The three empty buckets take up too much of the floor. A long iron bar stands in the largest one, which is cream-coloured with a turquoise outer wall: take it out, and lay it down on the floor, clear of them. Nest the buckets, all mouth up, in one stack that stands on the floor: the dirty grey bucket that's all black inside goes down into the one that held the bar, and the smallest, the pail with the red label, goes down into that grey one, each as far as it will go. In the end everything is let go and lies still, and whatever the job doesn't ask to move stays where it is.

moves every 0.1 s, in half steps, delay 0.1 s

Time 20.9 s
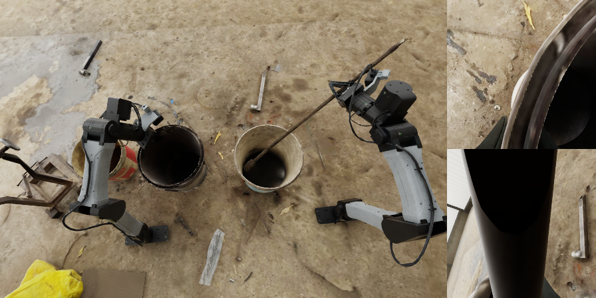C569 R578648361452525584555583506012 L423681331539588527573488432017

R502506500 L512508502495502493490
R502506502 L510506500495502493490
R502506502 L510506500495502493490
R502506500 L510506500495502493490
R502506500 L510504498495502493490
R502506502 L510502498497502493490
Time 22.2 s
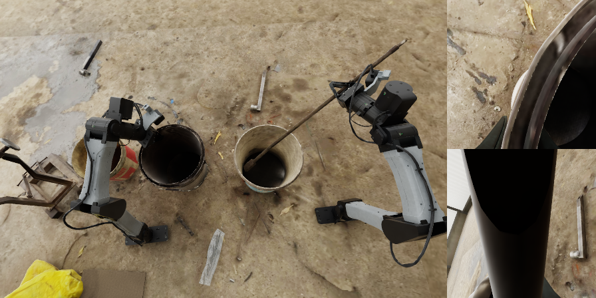C569 R578649361453526585556583505012 L423683332539588526573488433017

R561504527484496514490 L550480489499510492490
R568512535479492519490 L561474485502512490490
R549522526477488521490 L555472484502508490490
R541536512467482527490 L559468469502510490490
R538542502463476533490 L565462455501512492490
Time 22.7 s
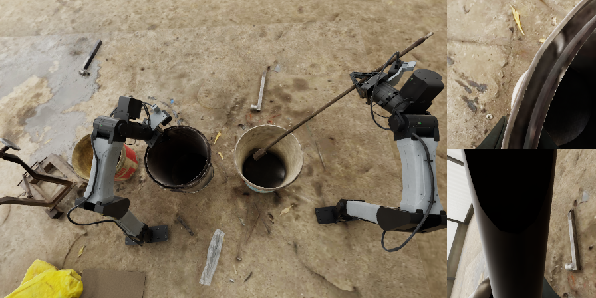C569 R596646367457526587551586499012 L431682331541588523569487429017

R515540494465476531490 L552466463501510492490
R513550484463474533490 L548466449501508494490
R512558477458474534490 L542468438499506496490
R504558474458472534490 L529470444501504496490
R511576469456472536490 L525466429503504496490
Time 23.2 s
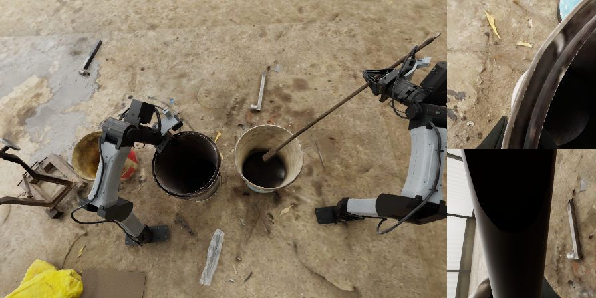C569 R606646369450529581541591493012 L442680324544588518563484424017

R514592462454468537490 L521460414504502499490
R506590460456470536490 L514456423506502499490
R502600458456468536490 L513452425509500497490
R499608453458468536490 L511460431506498499490
R496610449460466538490 L510468433506496501490
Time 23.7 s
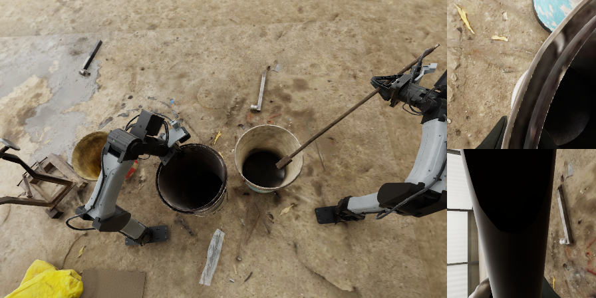C569 R616655367444534575536592485012 L449678311544589513560482422017

R493618450462466539490 L512474433508496501490
R493622450461468541490 L514476433506496501490
R487620450463470543490 L515474440508494499490
R485618453467470544490 L521472444510494498490
R482614457473472542490 L524476449512492498490
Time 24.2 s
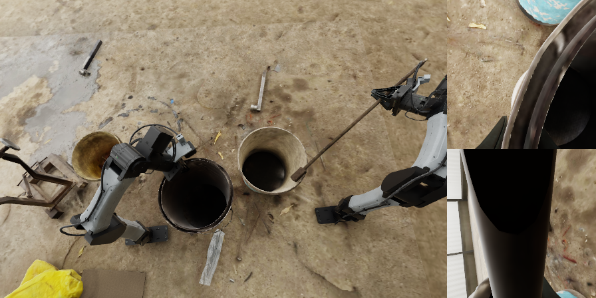C569 R625671365438541567535591477012 L454677297541591509559481422017

R485608463478474539490 L527476456513492496490
R488606470480478535490 L532476460515490494490
R495604479485480530490 L539474468515490492490
R497602481488482526490 L540472474518490491490
R504606488491484521490 L548470479520488489490
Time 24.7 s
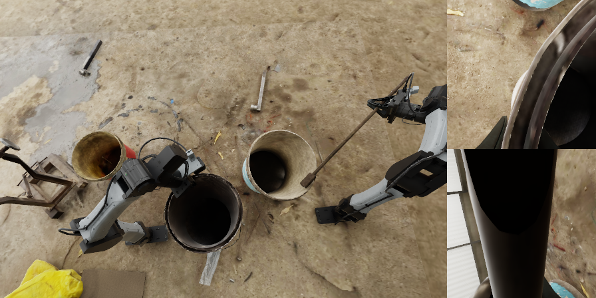C569 R630687365431541560528591470012 L460678283537593507560482422017

R509606493494484515490 L553472482520488487490
R510604498497486510490 L558472489522488487490
R516604500500486502490 L567472496522486485490
R523600506503486494490 L577474502522486485490
R527598510508484487490 L583472511523486483490
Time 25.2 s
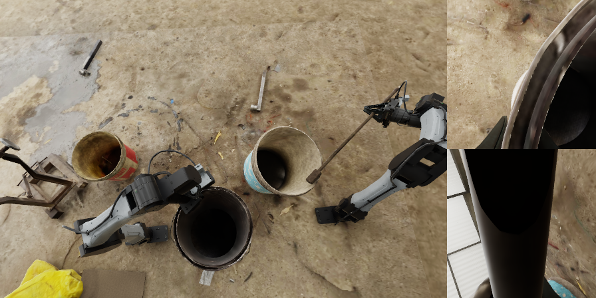C569 R635701367428540556519590460012 L467679273534594508562484423017

R534602513509484479490 L591470516525484482490
R538608514508482471490 L591466516528484478490
R542612517509482465490 L588462518530484478490
R548620517507480457490 L591464516530486476490
R552630518506478448490 L594466518530486474490
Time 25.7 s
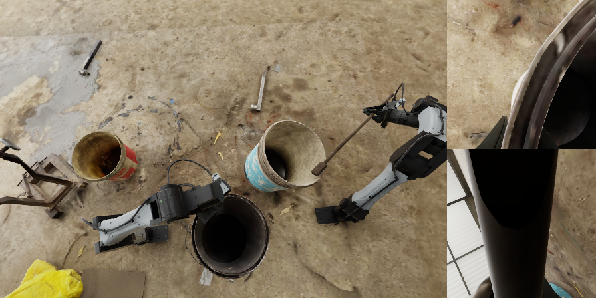C569 R641713372427541554513587452012 L479683266529595511567488426017

R556632517505476444490 L592466520530486474490
R556636515503474444490 L596470523533486473490
R549632508493476452490 L597474525535486471490
R528616492482480469490 L589470530535486469490
R506608475467488489490 L580478532535488467490
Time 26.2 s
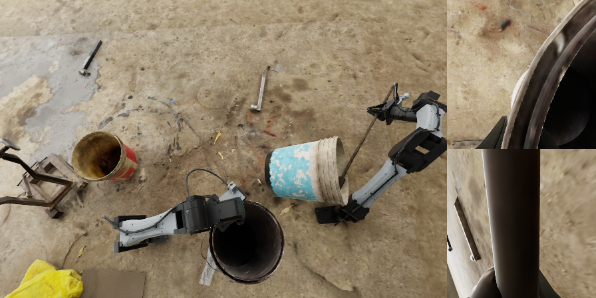C569 R658730382445562556546578458012 L490690261524596514571492430017

R486602459460488500490 L572480535536488463490
R472586455463486506490 L563472540534488461490
R459576447461488514490 L554472541534488461490
R450572442463486517490 L556480541536488461490
R446566441465486519490 L558482543536490463490
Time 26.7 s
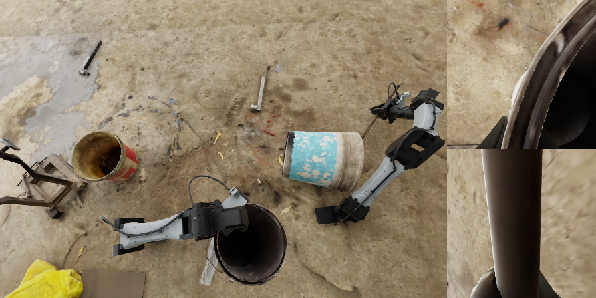C569 R667739386457572554557568454012 L491694259525595517573493432017

R443566439462488523490 L560486544536490463490
R443566437462488523490 L564490546536490465490
R443566439462488523490 L564492546535488467490
R440562440464488523490 L570490547535490469490
R442562443464488523490 L569494549535490469490
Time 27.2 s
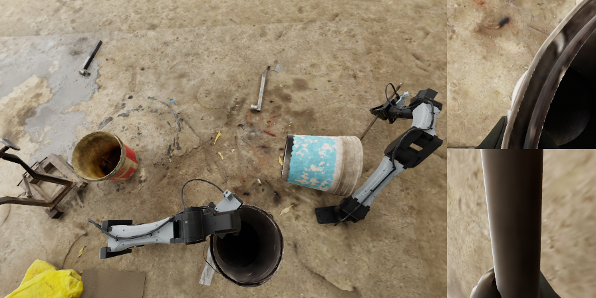C569 R669742387460576552559564451012 L488695257529594519574490434017

R444562443466486521490 L567498549535488469490
R446566445466486521490 L565502548535488469490
R442564443466486521490 L569498549535488471490
R438558440468486523490 L573496552534490473490
R436552440468486523490 L577496552534490475490
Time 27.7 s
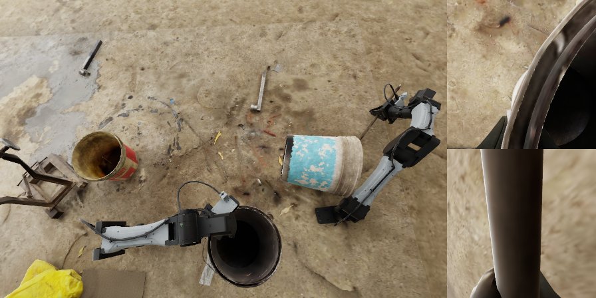C569 R670745387462578549560562449012 L486696257531593520575488435017

R436552440470486524490 L577496552534490475490
R436552442470486524490 L577496552534490475490
R436550442470486524490 L577496552534490475490
R438550442470486524490 L577496552534490475490
R440546444472486524490 L577496552534490475490
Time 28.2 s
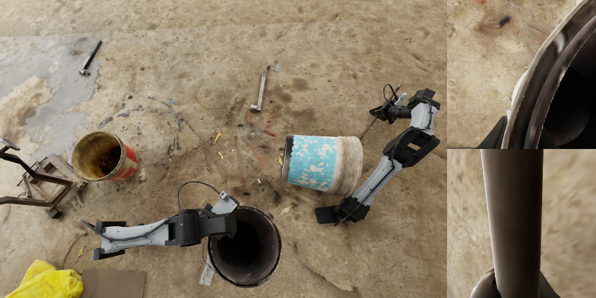C569 R670746387461578548560561448012 L486696257531593520575489435017

R446536443474488522490 L575496554532490475490
R456522447479490519490 L575496554532490475490
R466506454483492516490 L575496554532490475490
R472496461486494514490 L575496554532490475490
R475496462486494512490 L575496554532490475490
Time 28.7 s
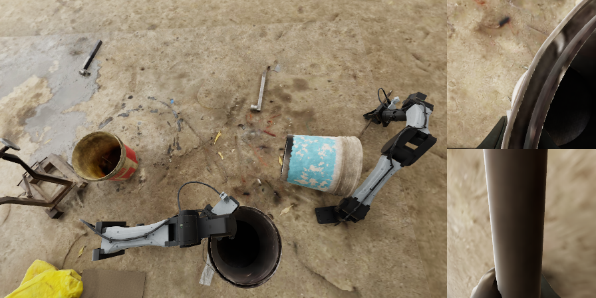C569 R665751384456579543558561447012 L486696256531593520575489435017

R479496464486496510490 L575496554532490475490
R482496469487498508490 L575496554532490475490
R488496476489498506490 L575496554532490475490
R489496476489500506490 L575496554532490475490
R489496476489500506490 L575496554532490475490
R489496476489500506490 L575496554532490475490
R489496476489500506490 L575494554532490475490
R488496476489500506490 L575496554532490475490
R488496476489500506490 L575496554532490475490
R488496476489500506490 L575496554532490475490
R488496476489500506490 L577494554532490475490
R488496476489500506490 L577494554532490475490
R500500500500500500490 L500500500500500500490
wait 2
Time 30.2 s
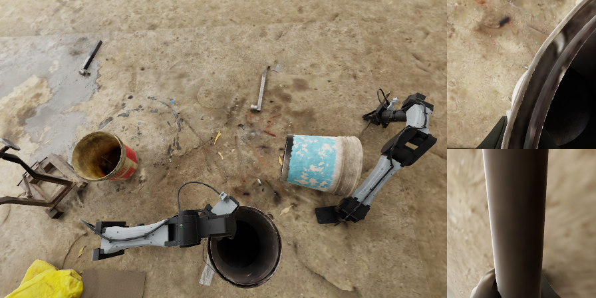C569 R664751383454579541558562447012 L486696256532593520575489435017

L506500503
L506498503504506499490
L506498503504506499490
L506498503504506499490
L506498503504504499490
L506500503
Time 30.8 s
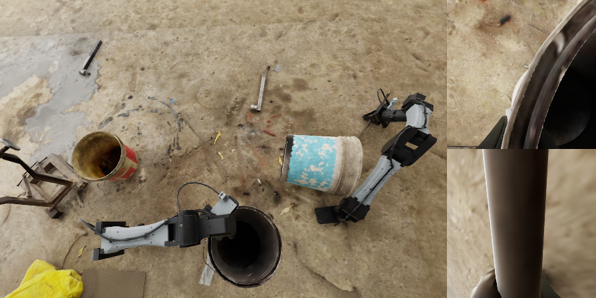C569 R664751383454579541558562447012 L486696256531593520576488436017

L506500503
L506500503
R500500500505500497490 L506496503
R500500500511500492490 L506492503
R502498498510500489509 L506486503
